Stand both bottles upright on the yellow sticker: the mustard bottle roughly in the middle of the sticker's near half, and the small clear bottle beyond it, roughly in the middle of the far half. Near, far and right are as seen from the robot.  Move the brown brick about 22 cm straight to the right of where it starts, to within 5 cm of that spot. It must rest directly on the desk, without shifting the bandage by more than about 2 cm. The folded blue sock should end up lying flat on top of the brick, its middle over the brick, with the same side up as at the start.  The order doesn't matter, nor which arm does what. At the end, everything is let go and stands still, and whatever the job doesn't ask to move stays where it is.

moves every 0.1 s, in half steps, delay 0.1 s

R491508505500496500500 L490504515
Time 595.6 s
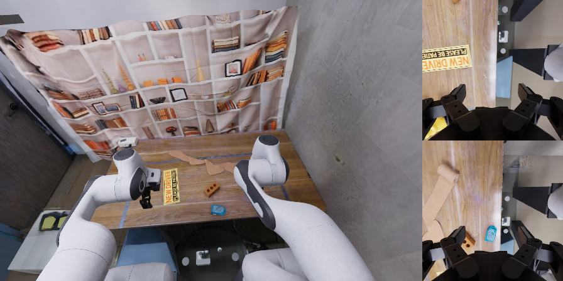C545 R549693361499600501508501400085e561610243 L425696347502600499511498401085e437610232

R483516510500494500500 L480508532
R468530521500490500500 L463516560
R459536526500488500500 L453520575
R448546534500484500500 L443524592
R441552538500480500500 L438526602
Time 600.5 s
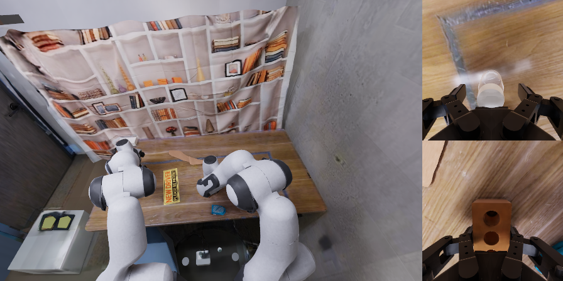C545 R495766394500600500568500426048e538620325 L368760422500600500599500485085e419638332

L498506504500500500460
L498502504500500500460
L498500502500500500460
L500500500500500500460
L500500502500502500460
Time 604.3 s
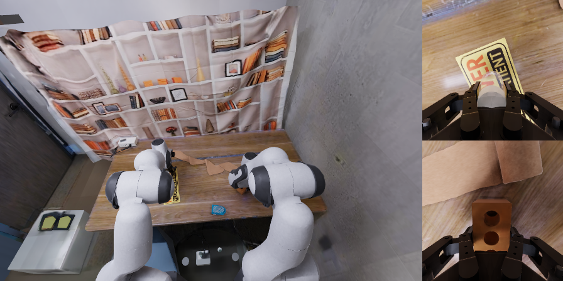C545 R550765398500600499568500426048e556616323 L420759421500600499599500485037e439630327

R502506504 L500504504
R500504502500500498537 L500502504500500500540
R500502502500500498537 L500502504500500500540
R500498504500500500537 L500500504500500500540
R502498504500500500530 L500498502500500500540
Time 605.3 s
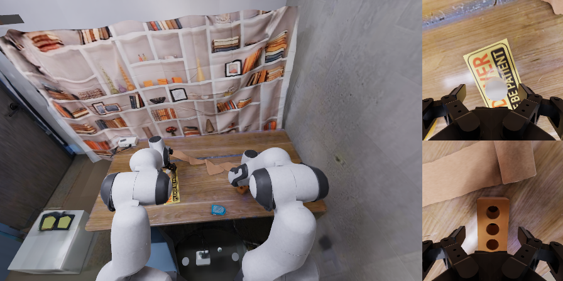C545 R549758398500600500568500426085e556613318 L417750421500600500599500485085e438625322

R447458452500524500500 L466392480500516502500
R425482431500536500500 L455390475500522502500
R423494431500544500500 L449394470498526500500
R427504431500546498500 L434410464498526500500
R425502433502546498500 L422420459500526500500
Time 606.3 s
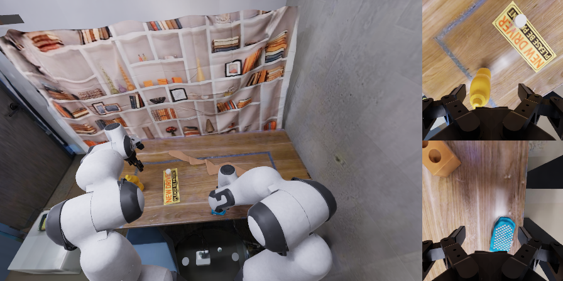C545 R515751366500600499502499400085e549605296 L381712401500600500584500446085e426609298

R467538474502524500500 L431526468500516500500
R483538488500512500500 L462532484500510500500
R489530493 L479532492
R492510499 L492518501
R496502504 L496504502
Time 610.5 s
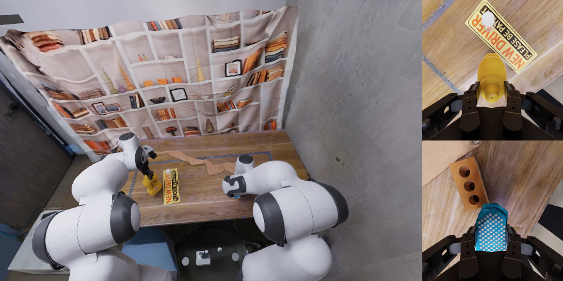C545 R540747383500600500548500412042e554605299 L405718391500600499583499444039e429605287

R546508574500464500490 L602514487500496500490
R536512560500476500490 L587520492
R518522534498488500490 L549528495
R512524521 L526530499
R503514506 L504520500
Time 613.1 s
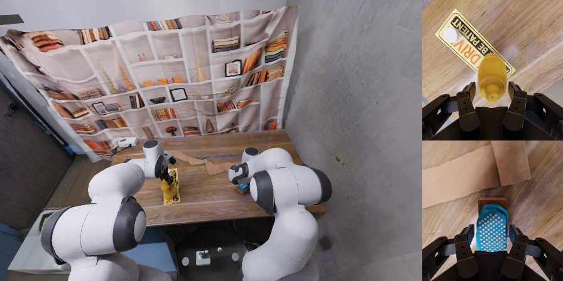C545 R550755399500600500567500426063e556611315 L427727389500600500584500446059e432605286

R500458500500500500518 L500458502500500500522
R500424500500500500509 L498426500500500500513
R498412496 L496412498
R498422498 L496422498
R498442500 L498440500
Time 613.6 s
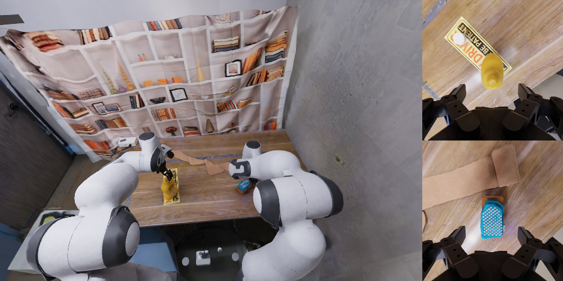C545 R550739399501600500567500426085e556607306 L427711389501600500584500446085e431603279

R500478502 L498478502
R500496502 L498496502
L498504500
L498502502
L498502504
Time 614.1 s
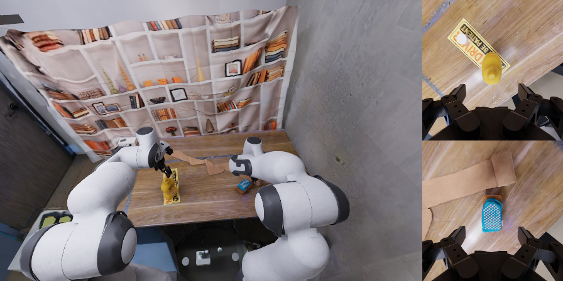C545 R550734399500600500567499426085e556606301 L427706389501600500584499446085e430603276

L498502504
hold
hold
hold
hold
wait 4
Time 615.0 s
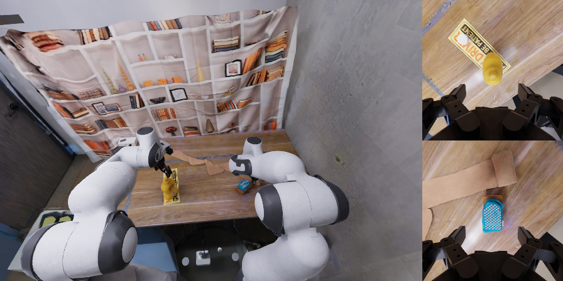C545 R550734399500600500567500426085e556606301 L427706389500600500584500446085e430603276

hold
hold
hold
hold
hold
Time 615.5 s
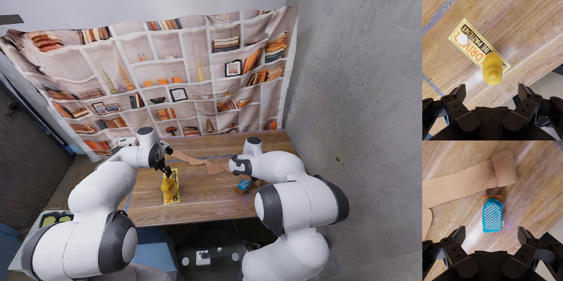C545 R550734399500600500567500426085e556606301 L427706389500600500584500446085e430603276

hold
hold
hold
hold
hold
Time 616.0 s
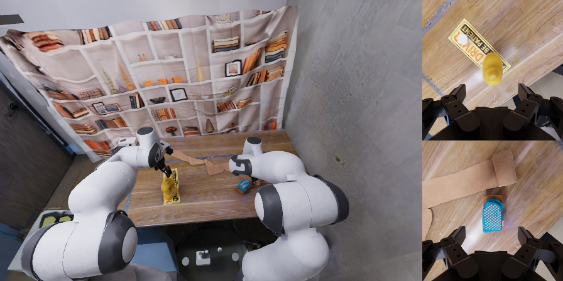C545 R550734399500600500567500426085e556606301 L427706389500600500584500446085e430603276

done
